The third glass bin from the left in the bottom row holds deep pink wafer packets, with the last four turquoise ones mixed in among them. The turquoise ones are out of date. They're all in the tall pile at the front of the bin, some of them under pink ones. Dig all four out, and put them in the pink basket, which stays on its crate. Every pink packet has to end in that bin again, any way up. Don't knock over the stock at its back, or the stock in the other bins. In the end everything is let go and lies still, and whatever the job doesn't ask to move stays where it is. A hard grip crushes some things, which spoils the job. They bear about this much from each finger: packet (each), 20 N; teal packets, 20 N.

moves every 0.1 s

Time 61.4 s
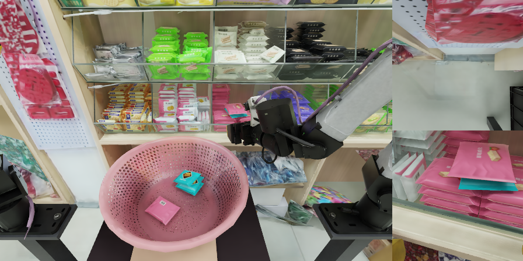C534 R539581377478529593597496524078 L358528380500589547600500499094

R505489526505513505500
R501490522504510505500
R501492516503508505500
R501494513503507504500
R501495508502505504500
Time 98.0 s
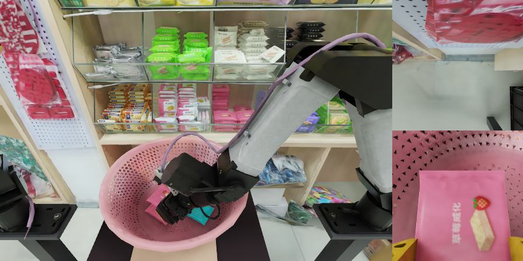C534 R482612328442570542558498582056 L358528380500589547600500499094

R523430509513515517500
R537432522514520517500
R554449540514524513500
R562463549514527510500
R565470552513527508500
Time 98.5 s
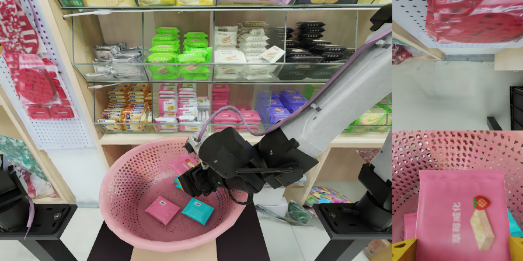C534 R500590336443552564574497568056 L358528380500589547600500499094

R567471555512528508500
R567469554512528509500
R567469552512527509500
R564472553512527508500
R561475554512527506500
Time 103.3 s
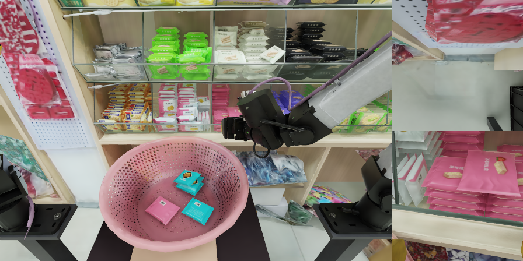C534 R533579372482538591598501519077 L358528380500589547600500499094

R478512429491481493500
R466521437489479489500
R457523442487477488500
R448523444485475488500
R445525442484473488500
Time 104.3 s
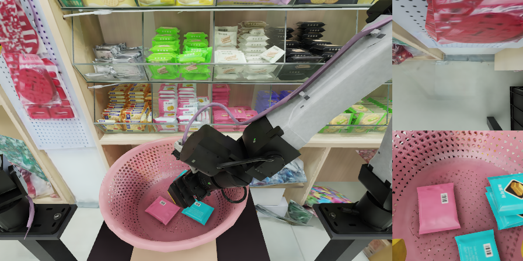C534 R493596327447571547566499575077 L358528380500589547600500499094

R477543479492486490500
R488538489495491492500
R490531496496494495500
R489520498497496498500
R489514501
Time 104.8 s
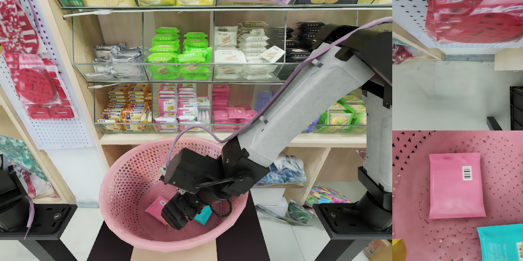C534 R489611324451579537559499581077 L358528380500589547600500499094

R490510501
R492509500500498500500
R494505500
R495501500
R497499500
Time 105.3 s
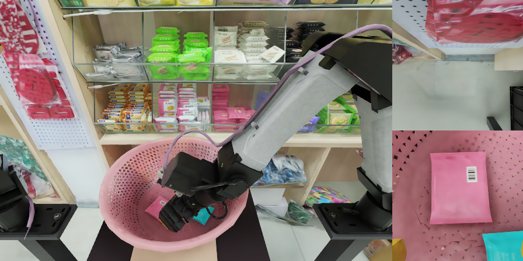C534 R487614324451580536558499581077 L358528380500589547600500499094

R497499500
R497499500
R497499499
R498500499
hold
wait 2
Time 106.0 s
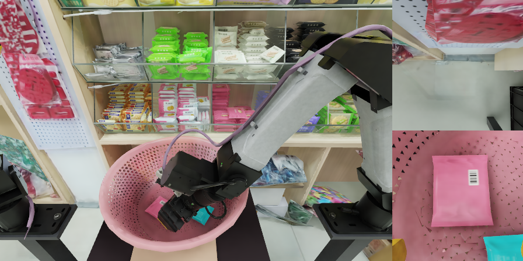C534 R487614324451579536557499582077 L358528380500589547600500499094

hold
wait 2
R493512505
R488522508
R485527510
R488524510
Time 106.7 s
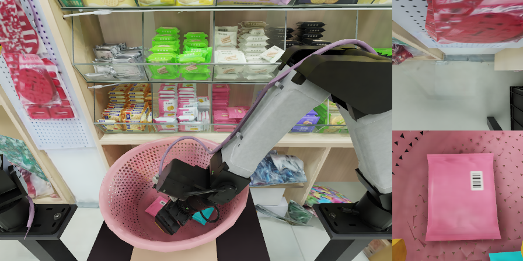C534 R484622326452580536557498582077 L358528380500589547600500499094

R490512507
R489507505
R490506504
R491508505
R494509505
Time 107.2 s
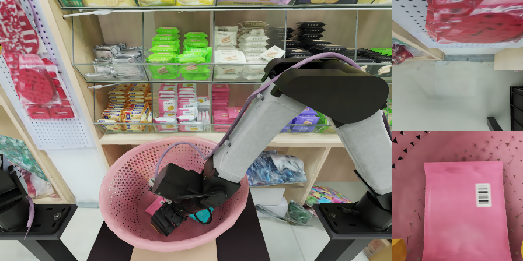C534 R480626328451579536557499582077 L358528380500589547600500499094

R496508505
R495507504
R495506504
R496506504
R498504503
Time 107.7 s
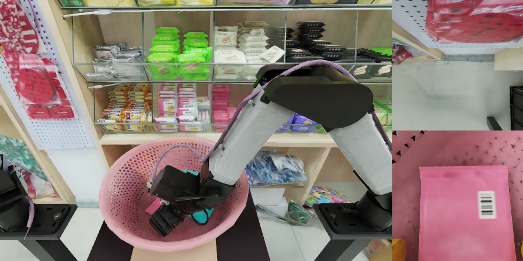C534 R478629329451579535557499582077 L358528380500589547600500499094

R499503502
hold
hold
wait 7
R501500500500500500495
R500499500500500500495
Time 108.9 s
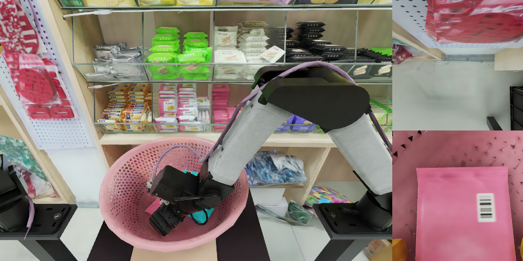C534 R478629330451579535557499582074 L358528380500589547600500499094

R501500500500500500495
R501500500500500500495
R501500500500500500495
R501500500500500500495
R501500500500500500495
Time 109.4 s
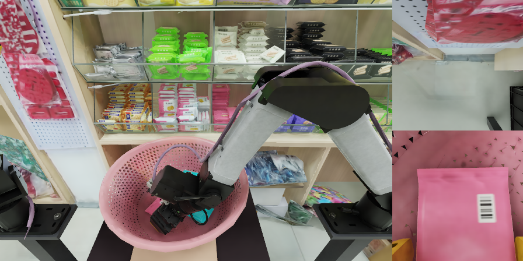C534 R478629330450579535557499582066 L358528380500589547600500499094

R501500500500500500495
R501500500500500500495
R501500500500500500495
R501500500500500499495
R502500500500500499495
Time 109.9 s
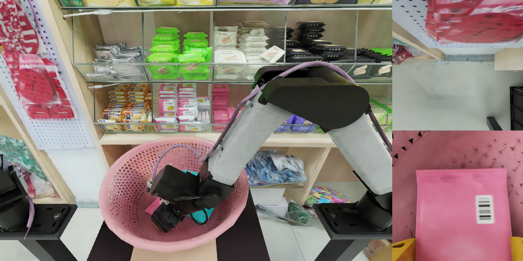C534 R478629330450579535557499582057 L358528380500589547600500499094

R502501499500500499495
R501500499
hold
hold
R502492499500500499508
R502484499
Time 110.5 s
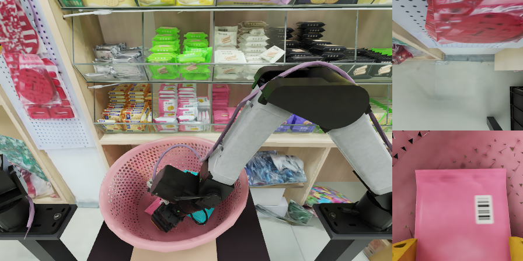C534 R478629330450579535557499582057 L358528380500589547600500499094

R503480499
R503475499
R500477499
R499481500
R499487500
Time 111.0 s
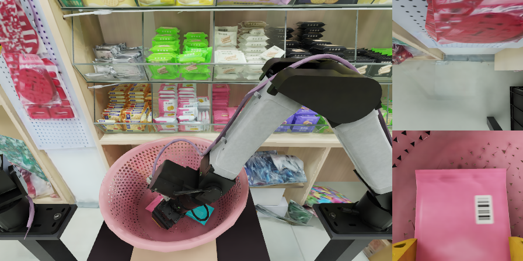C534 R479625330452580535557498582057 L358528380500589547600500499094

R500489500
R499489500
R498488501
R497489501500500503500
R497491500
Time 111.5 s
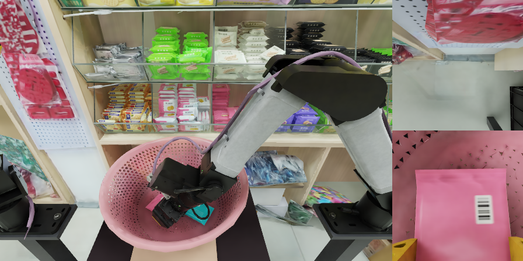C534 R479623330452580535557498582057 L358528380500589547600500499094

R498495500
hold
hold
hold
R500489499502501504500
R502478498504502507500
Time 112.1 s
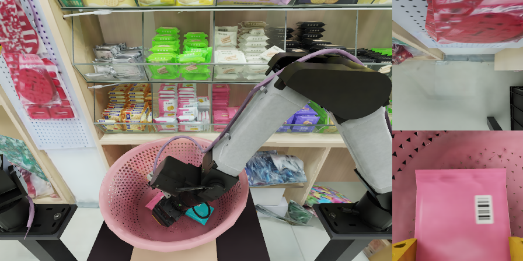C534 R480622330451579536557499582057 L358528380500589547600500499094

R505454497509505513500
R504432496514508519500
R515420505518513523500
R527418517520518524500
R546434536520523520500
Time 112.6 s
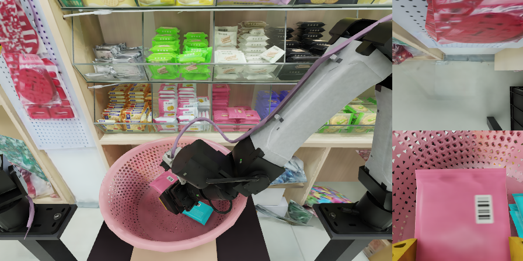C534 R487598329439560551563498577057 L358528380500589547600500499094

R557448547519527516500
R565458552518528514500
R568461554518529513500
R569460556518529513500
R568459554518529513500
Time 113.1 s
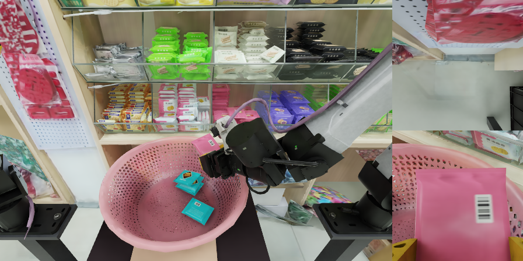C534 R514583347452538579584496554057 L358528380500589547600500499094

R567460553518528512500
R566462553517528510500
R553470557515528508500
R540477561513529506500
R522488562510527503500
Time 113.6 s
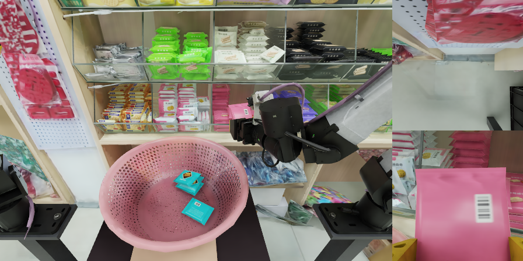C534 R537572370482519596598499519057 L358528380500589547600500499094

R510496562507525501500
R499496557504518502500
R497497552502513503500
R498500542499507502500
R496506535497502500500
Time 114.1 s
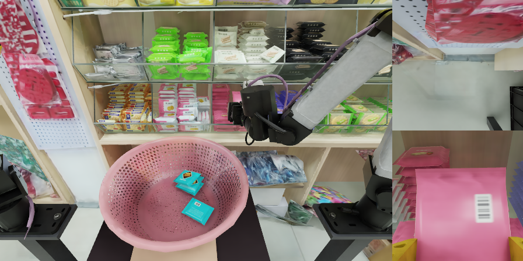C534 R540571392503516599600501496057 L358528380500589547600500499094

R493511526496499499500
R492515521495498498500
R492517515495498497500
R493515513495498498500
R494512509496499498500
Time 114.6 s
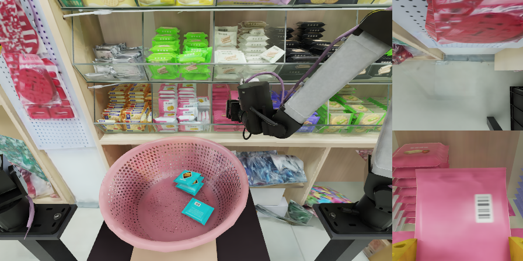C534 R540574398503519598600500497057 L358528380500589547600500499094

R494510507497499499500
R494509505
R495509504
R496508505
R496508505
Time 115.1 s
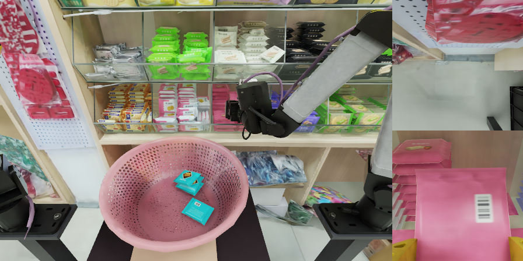C534 R539575399502521598600499498057 L358528380500589547600500499094

R497506504
R498503502
hold
hold
hold
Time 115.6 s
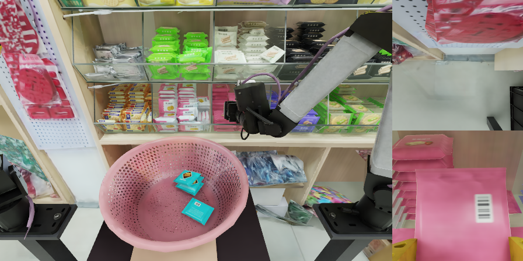C534 R539576399502522598600499498057 L358528380500589547600500499094

hold
hold
R501500500500500500521
R500500500500500500521
R500500500500500500513
hold
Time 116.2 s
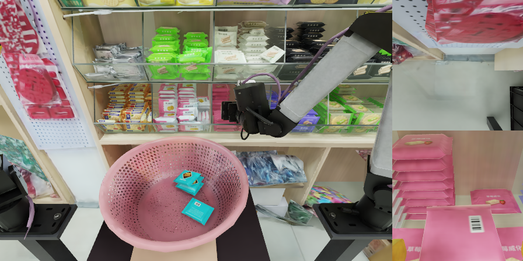C534 R539576399502522598600499498077 L358528380500589547600500499094

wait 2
R500499489
R500498479
R502495463
R505491448
R508488447501503500500
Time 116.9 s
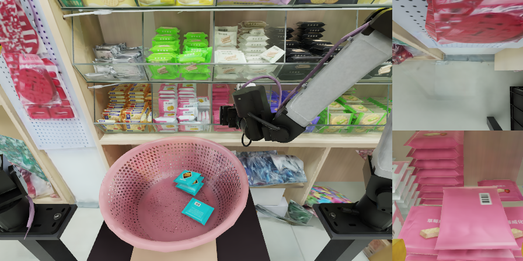C534 R535575389498522597600500502077 L358528380500589547600500499094

R512488453501505499500
R515494463501506498500
R518498468500506496500
R518501475500506496500
R517500479501505496500
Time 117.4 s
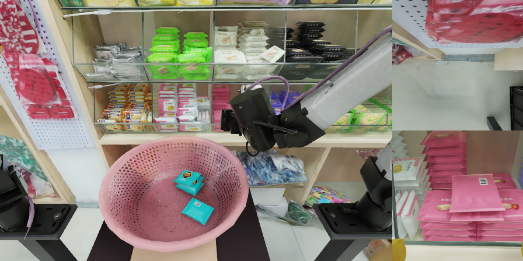C534 R535571375499522598600502501077 L358528380500589547600500499094

R516499483501505497500
R514498485501504497500
R513498490501504498500
R512497494502504498500
R511496496502503499500
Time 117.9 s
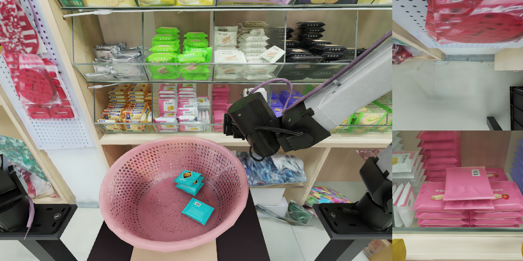C534 R536572372501523597600500499077 L358528380500589547600500499094

R509495497502503499500
R508495497502502499500
R508495497502502499500
R507496497502502499500
R506499498
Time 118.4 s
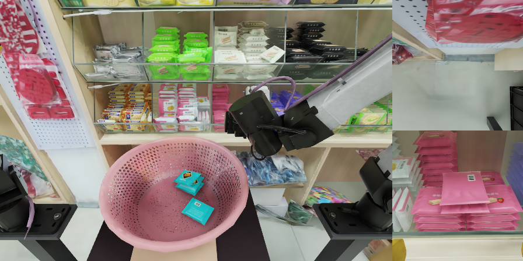C534 R538570371502521598600501498077 L358528380500589547600500499094

R505503499
R503503499
R501502500
hold
hold
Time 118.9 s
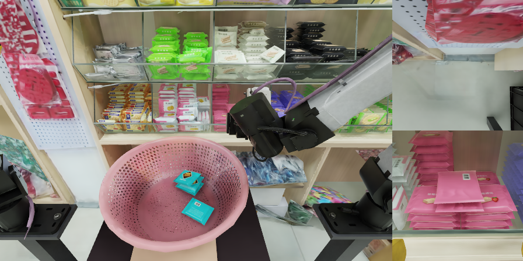C534 R539571371503521598600499497077 L358528380500589547600500499094

hold
hold
hold
hold
hold
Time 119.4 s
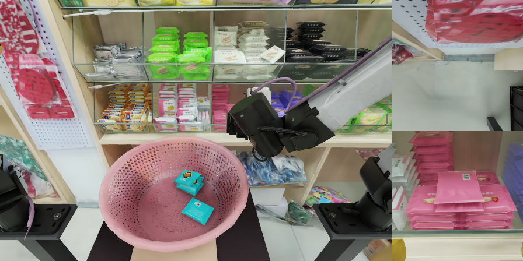C534 R539571371503521598600499497077 L358528380500589547600500499094

hold
hold
hold
hold
hold
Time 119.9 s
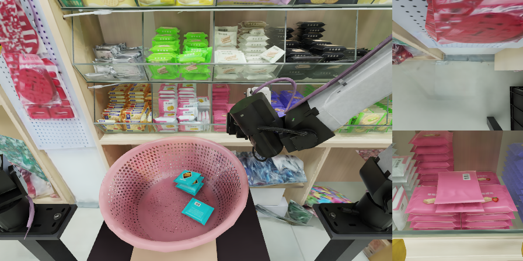C534 R539571371503521598600499497077 L358528380500589547600500499094

done
